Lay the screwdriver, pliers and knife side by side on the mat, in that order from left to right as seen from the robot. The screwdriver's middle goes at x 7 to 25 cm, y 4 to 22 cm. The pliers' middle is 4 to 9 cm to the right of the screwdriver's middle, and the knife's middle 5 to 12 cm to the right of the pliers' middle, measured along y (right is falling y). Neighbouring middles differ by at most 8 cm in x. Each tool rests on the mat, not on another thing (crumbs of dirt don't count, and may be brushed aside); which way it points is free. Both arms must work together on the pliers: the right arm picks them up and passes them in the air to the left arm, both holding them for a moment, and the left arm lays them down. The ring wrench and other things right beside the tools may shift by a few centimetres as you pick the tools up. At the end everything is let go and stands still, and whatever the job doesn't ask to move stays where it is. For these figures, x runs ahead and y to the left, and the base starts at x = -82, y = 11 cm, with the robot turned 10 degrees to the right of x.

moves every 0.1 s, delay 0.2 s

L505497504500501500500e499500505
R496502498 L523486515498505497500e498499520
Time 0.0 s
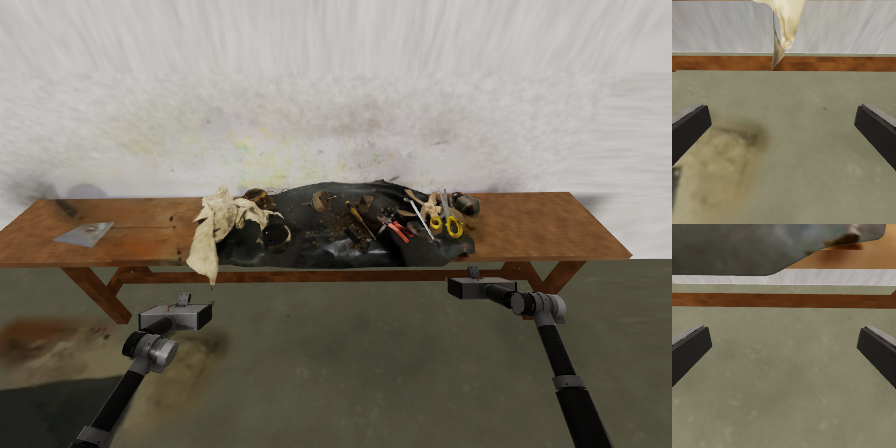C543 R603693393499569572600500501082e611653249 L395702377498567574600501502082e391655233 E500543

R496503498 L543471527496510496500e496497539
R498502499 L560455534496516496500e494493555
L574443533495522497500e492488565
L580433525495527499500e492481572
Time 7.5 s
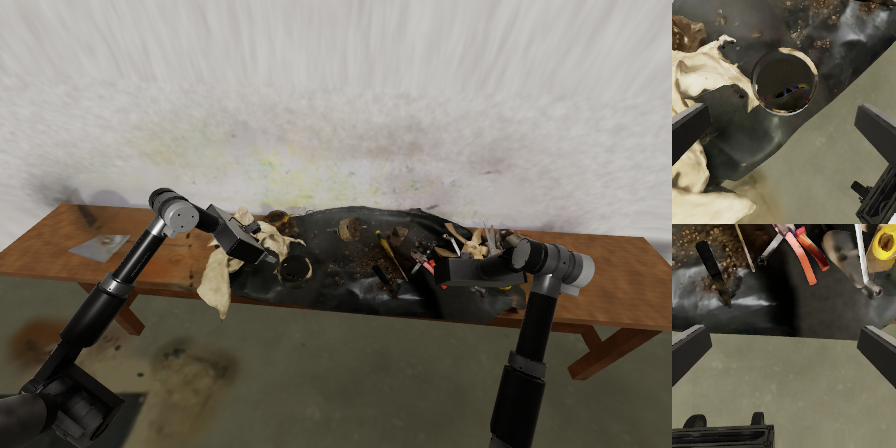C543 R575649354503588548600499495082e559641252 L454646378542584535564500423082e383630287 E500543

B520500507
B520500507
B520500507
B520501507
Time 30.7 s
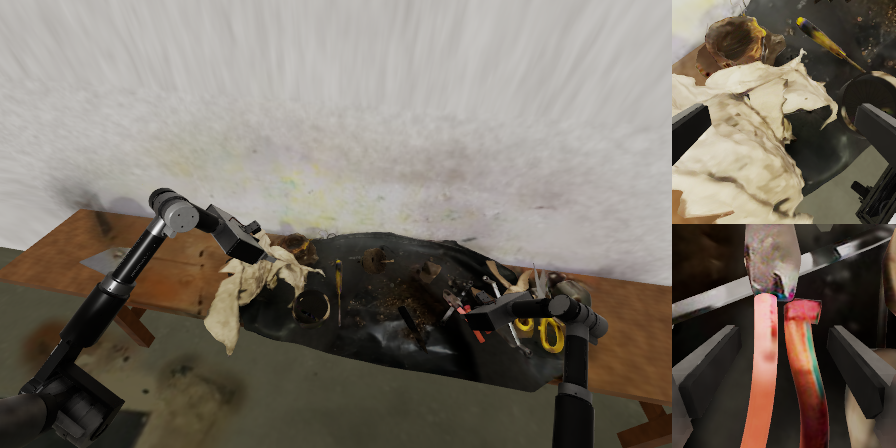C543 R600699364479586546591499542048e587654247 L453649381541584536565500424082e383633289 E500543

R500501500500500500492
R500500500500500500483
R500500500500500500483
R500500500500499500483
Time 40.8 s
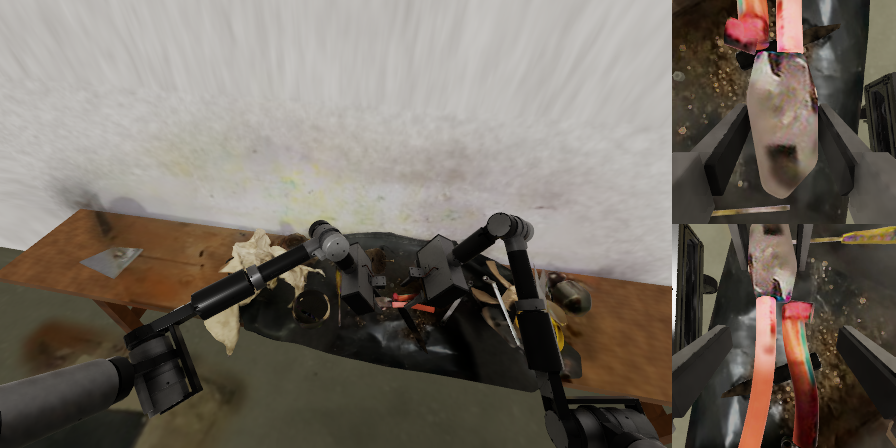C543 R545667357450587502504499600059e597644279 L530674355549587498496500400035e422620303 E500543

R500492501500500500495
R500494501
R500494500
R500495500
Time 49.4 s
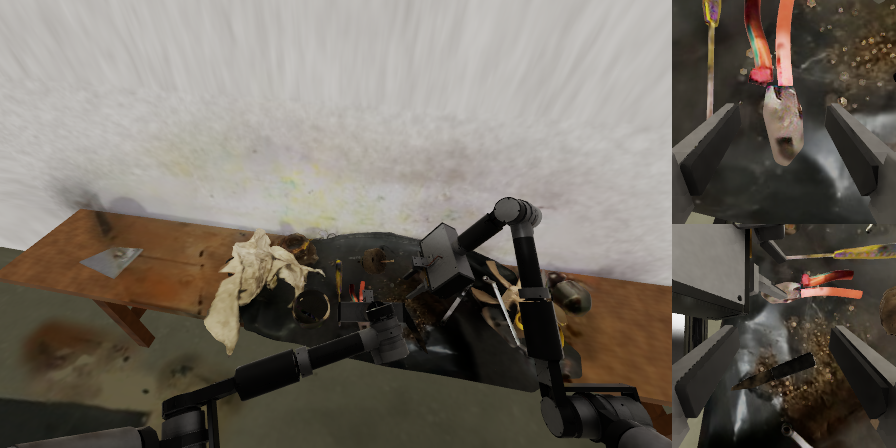C543 R545657357450587502504500600050e596641283 L521687357500586550600500499048e441633281 E500543

hold
hold
hold
L495497503499500501500e498499504
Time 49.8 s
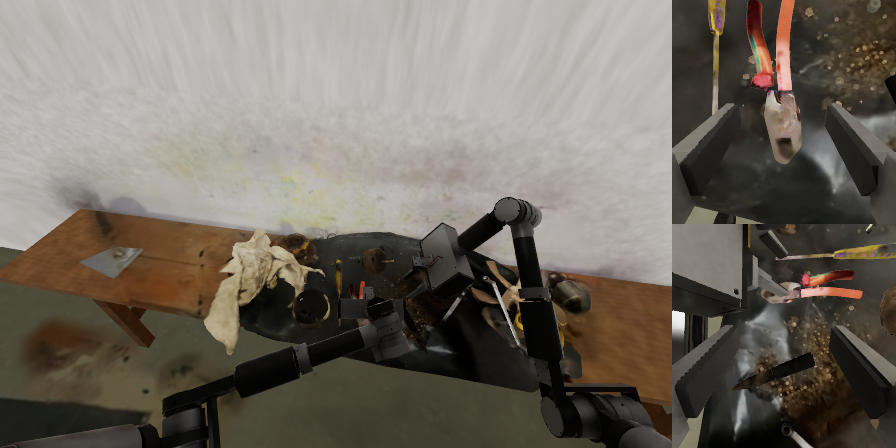C543 R545657357450587502504500600050e596641283 L521685358500586550600500499048e440633282 E500543

L481488511498500501500e491499508
L465476523497501501500e482501510
L450467531496502501500e475501513
L441459533496503500500e471501514
L437455533497503499500e470500514
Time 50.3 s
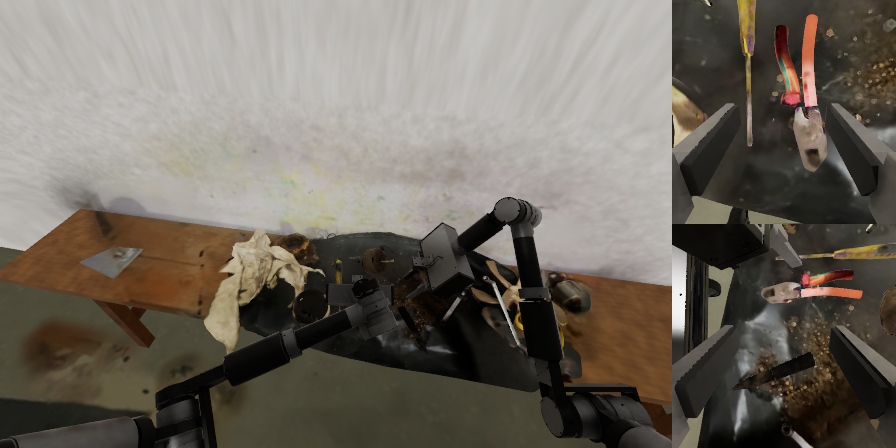C543 R545657357450587502504500600050e596641283 L511677364500588547600502497048e436633285 E500543

L440456529499503499500e472499513
L451463521500503499500e477499510
L470477512e486499506
L488491505e495500502
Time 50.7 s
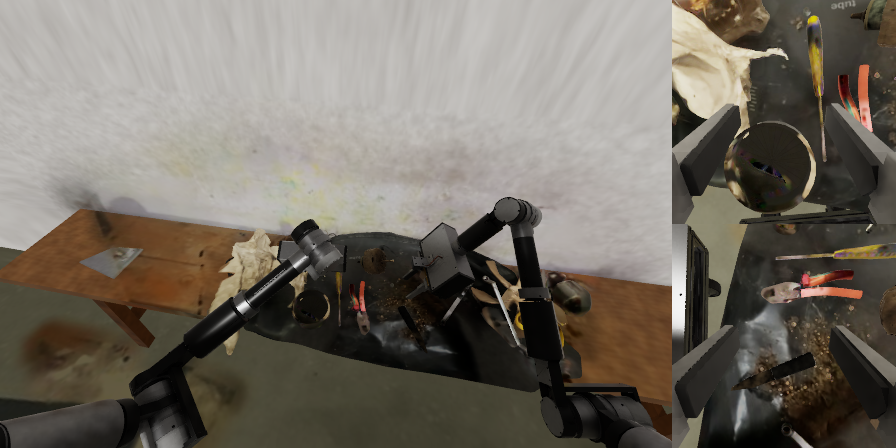C543 R545657357450587502504500600050e596641283 L486660375503590543600501491048e425632290 E500543

L497498501
hold
hold
hold
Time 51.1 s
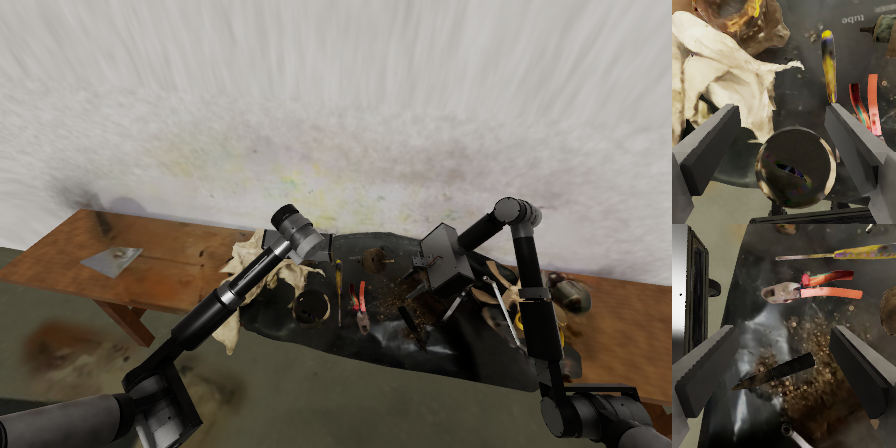C543 R545657357450587502504500600050e596642283 L481655377503590543600501491048e422632291 E500543

R500503501500502500500e499501498
R499511502499507499500e498505492
R499520502498514498500e496510484
R500528501497520497500e494514476
R501534500497524497500e492516469
R504537498498527497500e491517463
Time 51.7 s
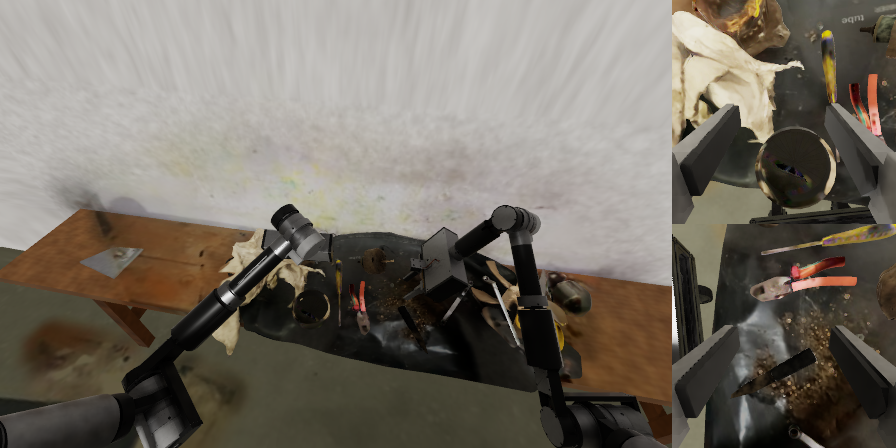C543 R545662359453588509520501598050e595644278 L481655377503590543600501491048e422632291 E500543

R506537496499530498500e490517458
R508535495500531499500e490516456
R510532493500530499500e489513456
R511528491501528500500e489510457
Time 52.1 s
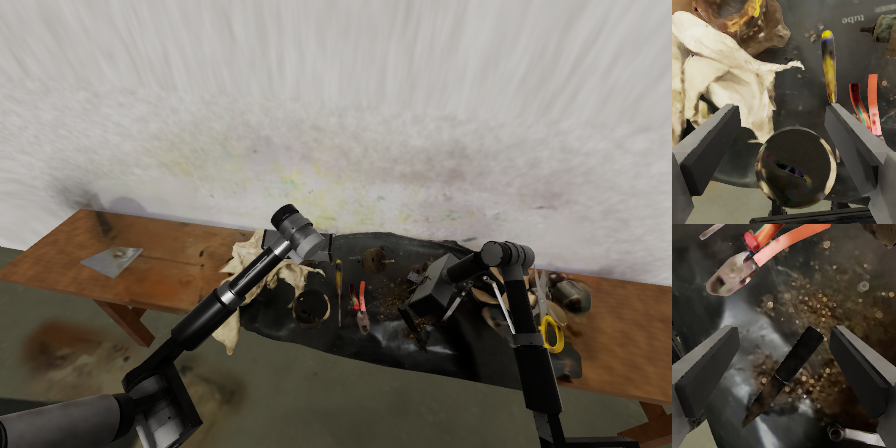C543 R548677360463589526560501580050e591651263 L481655377503590543600501491048e422632292 E500543

R511522490503526501500e491508458
R511517489503523501500e492506462
R510512490503518501500e493503469
R507508493502513501500e494502477
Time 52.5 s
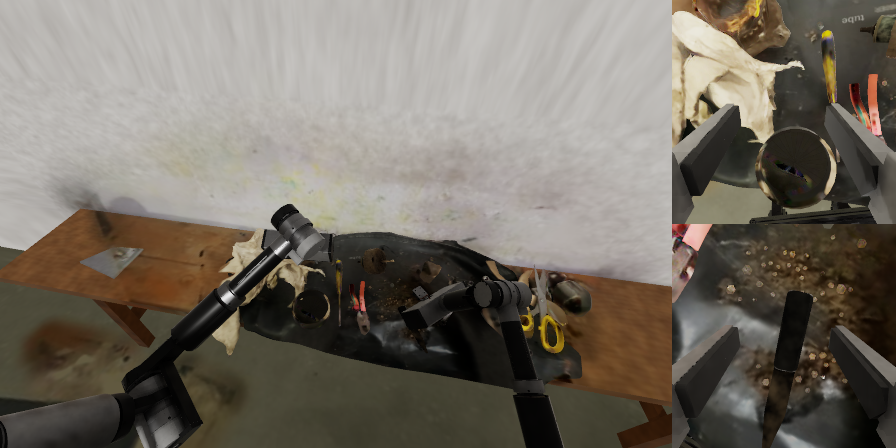C543 R554687357478588542588499548050e588655246 L481655377503590543600501491048e422632292 E500543

R504505495501508501500e497501486
R501502498e499501494
hold
hold
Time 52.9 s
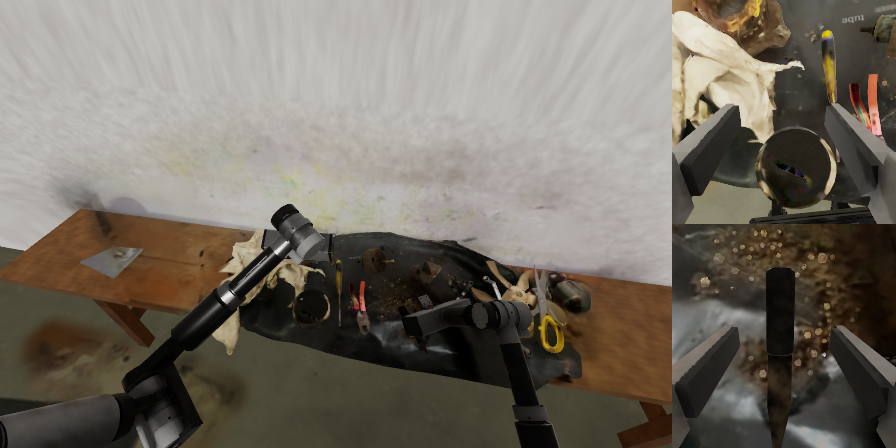C543 R557690355484586548595499533050e586656237 L481655377503590543600501491048e422632292 E500543

hold
hold
R499504501500500500492
R498507503500500500492
R498507503500500500494
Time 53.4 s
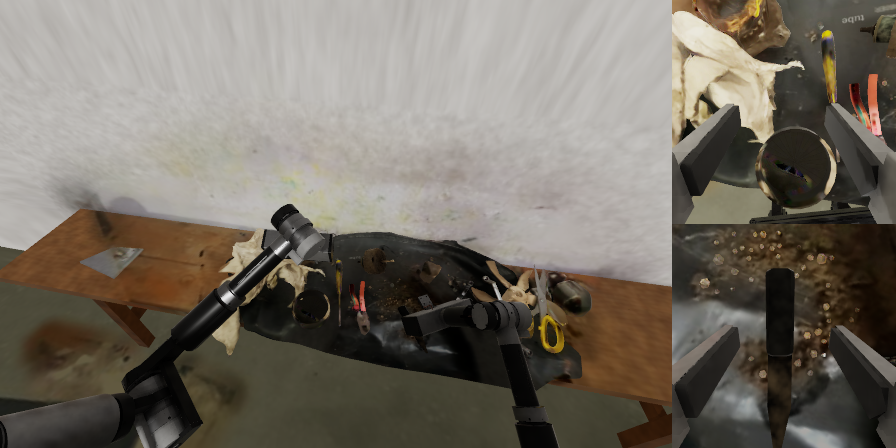C543 R557690355484586548595499532048e586656237 L481655377503590543600501491048e422632292 E500543

R499506503
R499506503
R498506503
R499505503
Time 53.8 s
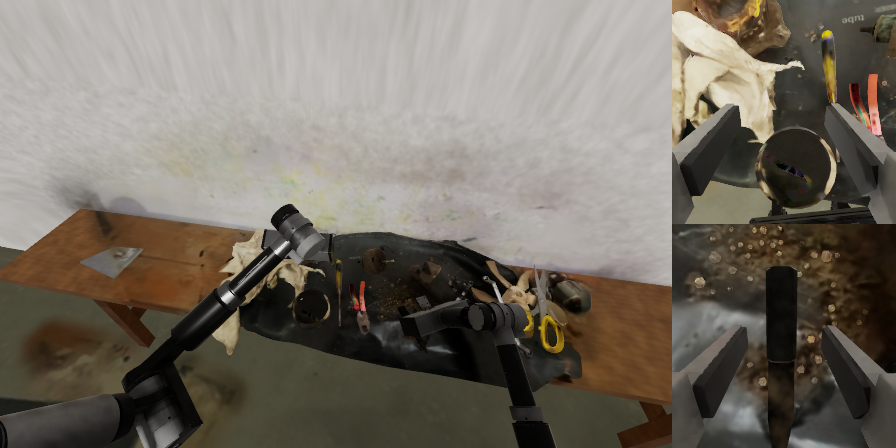C543 R556693356484586548595500532041e585656237 L481655377503590543600501491048e422632292 E500543

R499504502
R499504502
R499504502
R499504502
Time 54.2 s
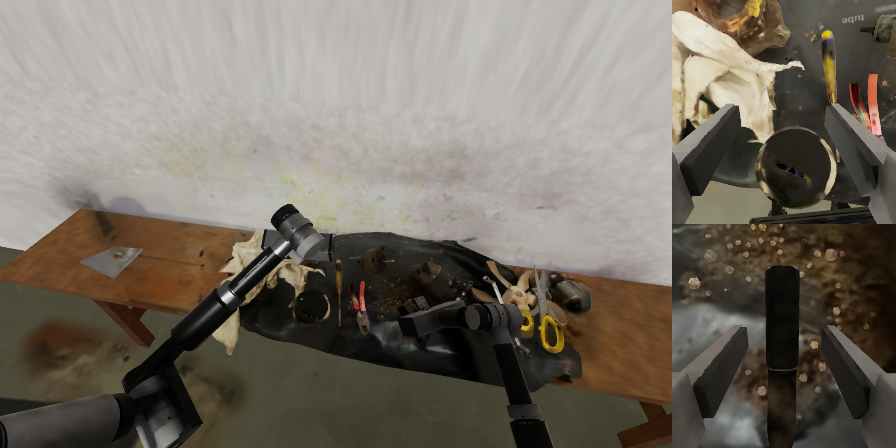C543 R555695357484586548595500533041e585656237 L481655377503590543600501491048e422632292 E500543

R499503502
R499503501
R499503501500499500500
R499504502
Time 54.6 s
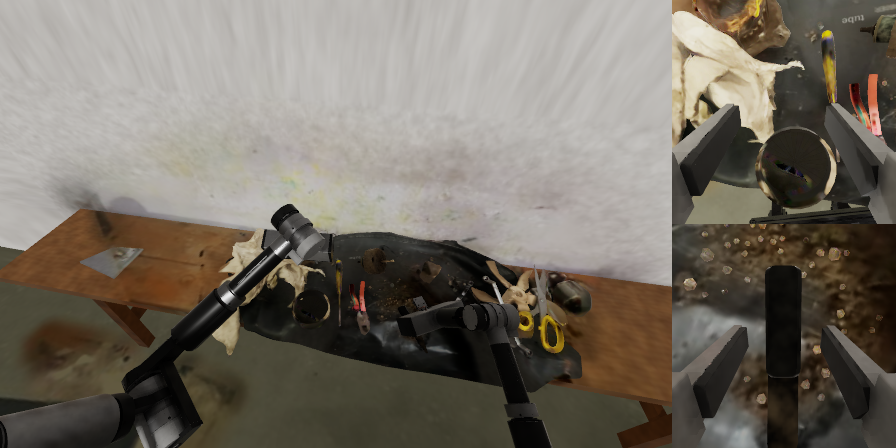C543 R555696358484586548595500533041e585656238 L481655377503590543600501491048e422632292 E500543

R500504502
R500503502
R499503501
R499503502
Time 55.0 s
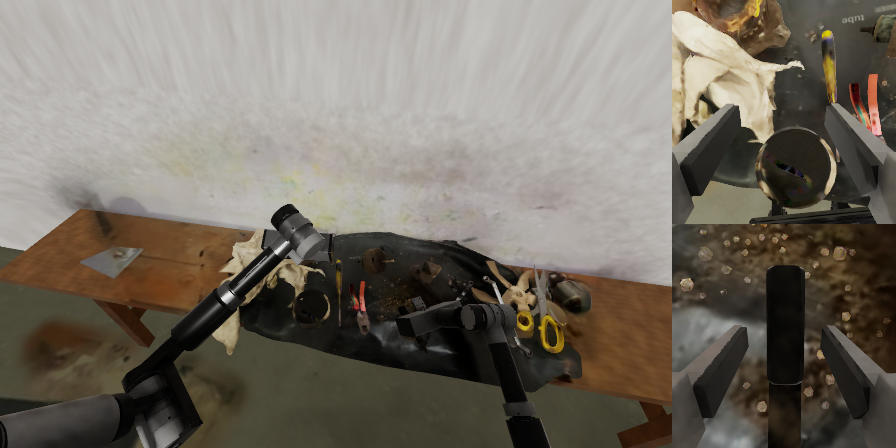C543 R554698359484586548594500533041e585656238 L481655377503590543600501491048e422632292 E500543

R499503501
hold
hold
hold
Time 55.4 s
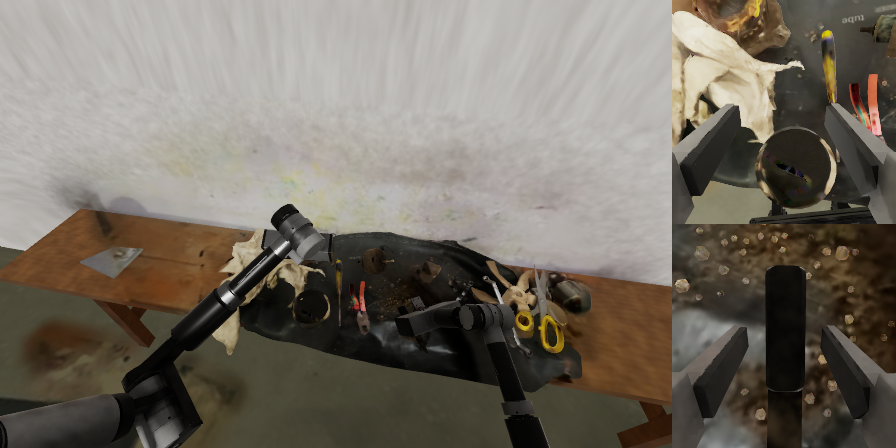C543 R554699359484586548594500533041e585655239 L481655377503590543600501491048e422632292 E500543

hold
R500502502
R500504503
R499505503
R499505503
R499503502500500499494
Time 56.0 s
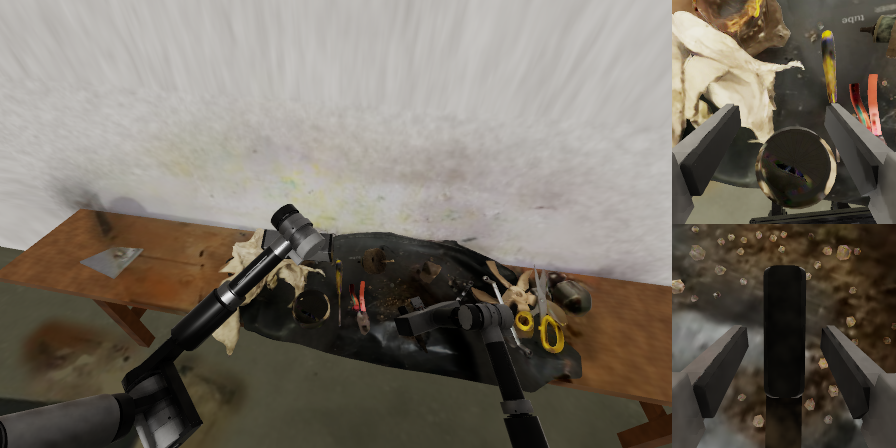C543 R554700360484586548594500533041e585655239 L481655377503590543600501491048e422632292 E500543

R500501501500500499494
R500500500500500500487
R500500500500500500487
R500500500500500500487
